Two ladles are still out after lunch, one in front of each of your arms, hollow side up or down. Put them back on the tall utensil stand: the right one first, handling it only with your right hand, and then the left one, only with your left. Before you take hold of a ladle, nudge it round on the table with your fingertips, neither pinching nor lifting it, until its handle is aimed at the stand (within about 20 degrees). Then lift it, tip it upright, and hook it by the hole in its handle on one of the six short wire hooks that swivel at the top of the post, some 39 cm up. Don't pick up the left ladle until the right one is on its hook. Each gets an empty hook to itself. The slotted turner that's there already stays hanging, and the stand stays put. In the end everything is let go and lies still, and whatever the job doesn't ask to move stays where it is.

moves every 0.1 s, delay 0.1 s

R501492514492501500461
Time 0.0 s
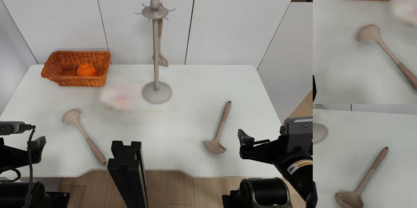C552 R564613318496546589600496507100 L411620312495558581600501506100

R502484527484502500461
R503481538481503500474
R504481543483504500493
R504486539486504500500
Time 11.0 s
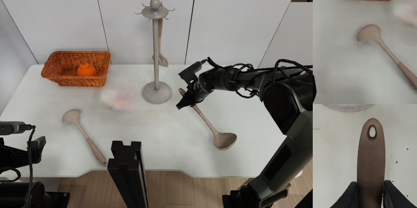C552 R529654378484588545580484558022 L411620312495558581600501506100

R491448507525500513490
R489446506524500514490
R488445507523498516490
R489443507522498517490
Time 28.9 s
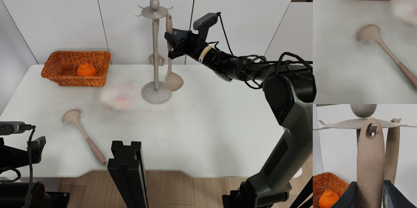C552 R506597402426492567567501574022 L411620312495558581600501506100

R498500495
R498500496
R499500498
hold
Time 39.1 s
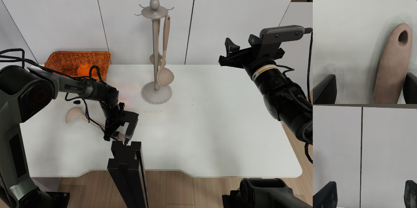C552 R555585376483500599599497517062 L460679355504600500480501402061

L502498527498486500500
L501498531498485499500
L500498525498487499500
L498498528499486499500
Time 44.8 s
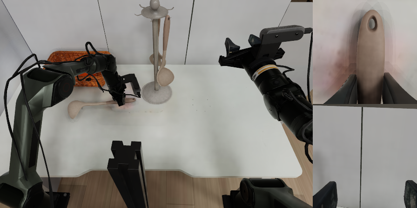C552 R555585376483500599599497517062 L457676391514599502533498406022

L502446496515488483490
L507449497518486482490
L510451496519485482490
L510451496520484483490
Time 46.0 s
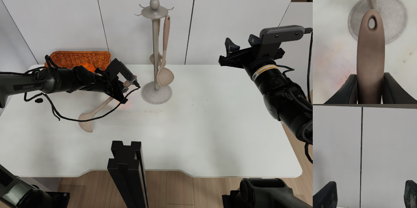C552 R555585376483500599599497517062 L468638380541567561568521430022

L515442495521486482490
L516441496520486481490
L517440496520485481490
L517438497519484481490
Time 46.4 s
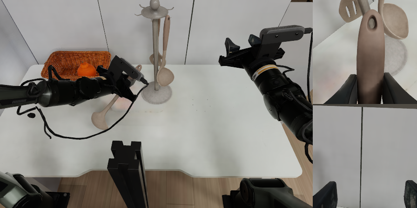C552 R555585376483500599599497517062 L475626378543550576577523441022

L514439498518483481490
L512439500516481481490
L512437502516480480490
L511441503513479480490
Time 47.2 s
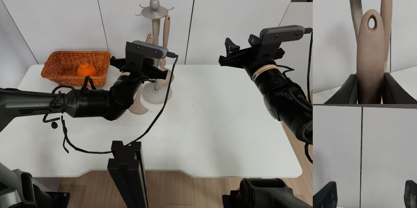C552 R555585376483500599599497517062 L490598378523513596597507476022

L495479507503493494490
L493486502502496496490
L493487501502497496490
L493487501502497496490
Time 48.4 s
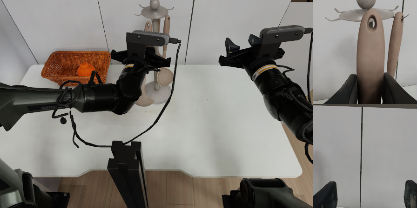C552 R555585376483500599599497517062 L490591380516508598599502483022

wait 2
L500502508
L501503513
L502505516
L504507512
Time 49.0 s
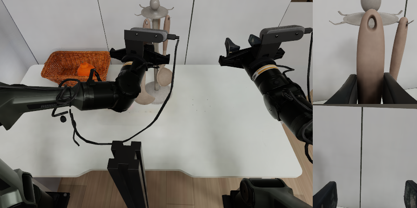C552 R555585376483500599599497517062 L488590382515508599599499485022

L507509510499502503490
L508509509499502503490
L508509510500502503490
L507510510500502503490
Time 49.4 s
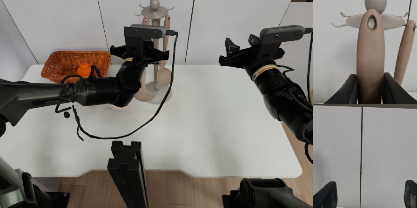C552 R555585376483500599599497517062 L488591386514508599599499486022

L507510510500502503490
L507509510499502503490
L506508507499502503490
L506508504499502503490
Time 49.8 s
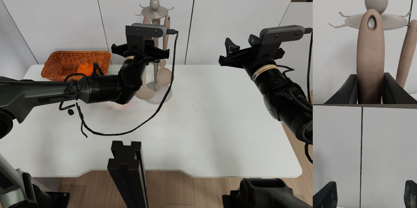C552 R555585376483500599599497517062 L488591389515508599599499485022

L505508502500502503490
L505508502500502503490
L505509502499501503490
L505509501499501503490
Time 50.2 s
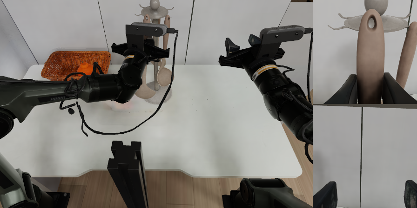C552 R555585376483500599599497517062 L489591389515507599599499485022

L504508501499501503490
L503504500
L501502500
hold
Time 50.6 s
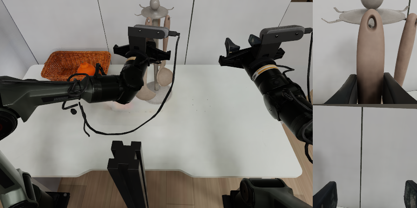C552 R555585376483500599599497517062 L490593389516509598599500484022

hold
hold
L502502502
L503504503
L503503503
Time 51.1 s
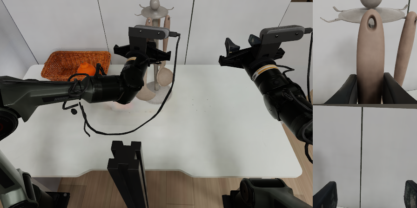C552 R555585376483500599599497517062 L490594389516509598599501484022

L501500502
L500497501
L500497501
L500497500
L500497500
L500498500
L500498500
hold
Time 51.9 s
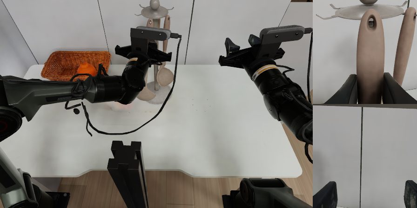C552 R555585376483500599599497517062 L490595390516509598599502484022

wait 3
L500500503
L500501506
L501503508
L502505508501500500490
L503505509505500499490
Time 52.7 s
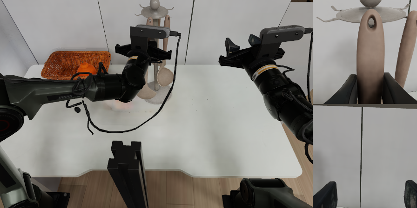C552 R555585376483500599599497517062 L490594391515509598599501484022

L502504509509500498490
L501503508510500498490
L499502507512499499490
L498503507513499499490
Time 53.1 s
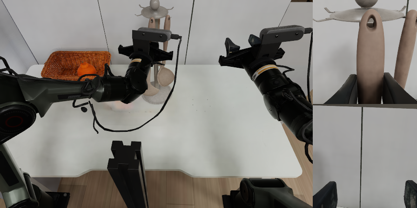C552 R555585376483500599599497517062 L492596395517499599599500483022

L497503506513499499490
L497502504509499499490
L497502501504499500490
L497502499
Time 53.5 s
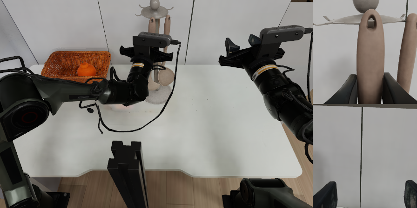C552 R555585376483500599599497517062 L492596397517489598598501483022

L496502499
L496502499
L496502499
L496502499
L497502499
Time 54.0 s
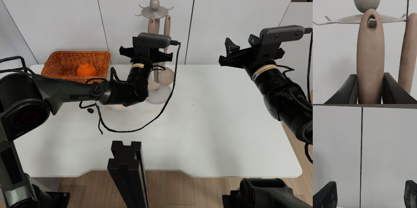C552 R555585376483500599599497517062 L492596397517488598599501483022

hold
hold
hold
hold
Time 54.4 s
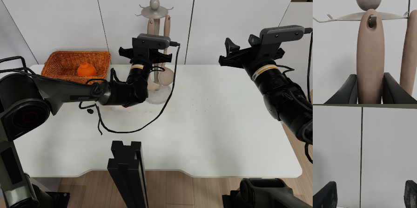C552 R555585376483500599599497517062 L491597396516489598599502484022

L500499500500500500540
L500499500500500500540
L500499500500500500534
L501500500500500500514
hold
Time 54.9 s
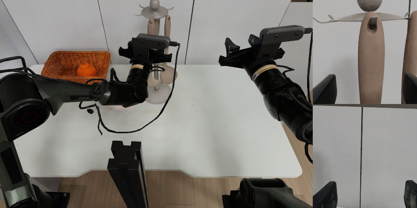C552 R555585376483500599599497517062 L491597396516488598599502484062

hold
hold
hold
L499499492
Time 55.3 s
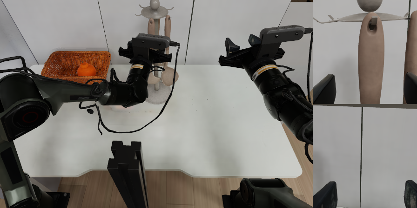C552 R555585376483500599599497517062 L491597396516488598599502484062

L498499484
L495494471
L494491466
L493491469
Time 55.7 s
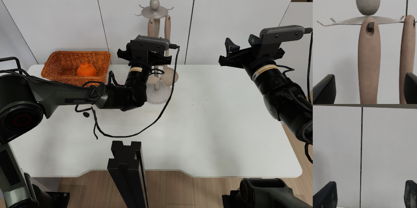C552 R555585376483500599599497517062 L491595391517488598599502483063

L494475476
L495461482
L497469489
L500483494
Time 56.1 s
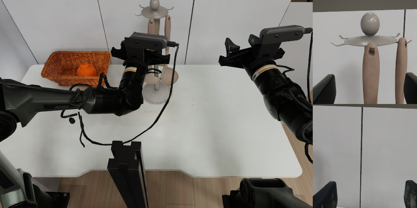C552 R555585376483500599599497517062 L489585383515486598599502485063

L503498498
L505503499
L504502499
L504502499
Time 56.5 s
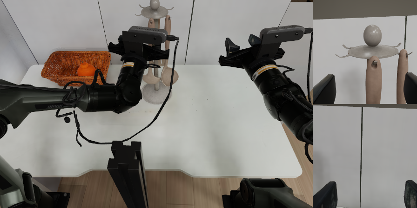C552 R555585376483500599599497517062 L488583382515486598599502485063

L504501499
L502500499
hold
hold
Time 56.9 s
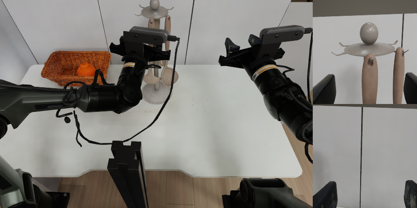C552 R555585376483500599599497517062 L489583382516488598599502484063

hold
hold
hold
hold
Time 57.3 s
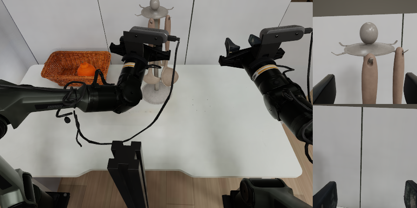C552 R555585376483500599599497517062 L489583382516488598599502484063

hold
hold
hold
hold
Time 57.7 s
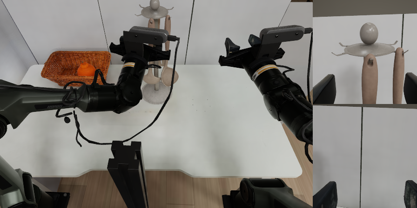C552 R555585376483500599599497517062 L489583382516488598599502484063

hold
hold
hold
hold
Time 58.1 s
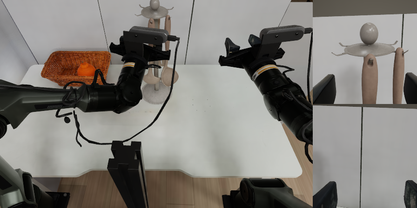C552 R555585376483500599599497517062 L489583382516488598599502484063

done
